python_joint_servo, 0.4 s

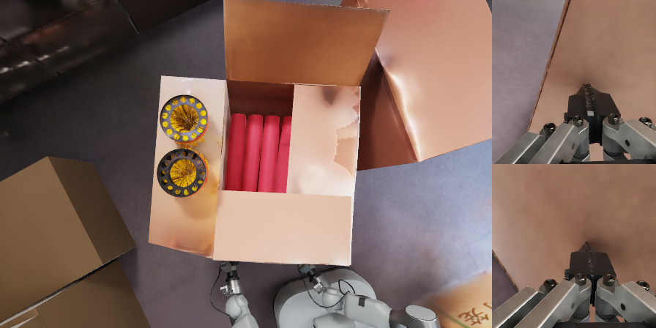R joints -52 84 -54 50 23 12 45, 368 106 376, 83 29 -48, 47 -83 30, 0. L joints 64 -65 -21 -43 -52 -14 25, 465 424 385, 88 -6 -48, 14 -91 38, 0. Camera 723 268 1794, 8 -2 -100, -24 -97 0
right.servo_j([-0.900, 1.464, -0.948, 0.877, 0.406, 0.211, 0.782])
right.gripper.move(0.000)
left.servo_j([1.122, -1.126, -0.368, -0.744, -0.911, -0.248, 0.439])
left.gripper.move(0.000)

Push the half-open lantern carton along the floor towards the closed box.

right.servo_j([-0.891, 1.472, -0.945, 0.871, 0.405, 0.214, 0.781])
left.servo_j([1.108, -1.125, -0.375, -0.750, -0.917, -0.258, 0.444])
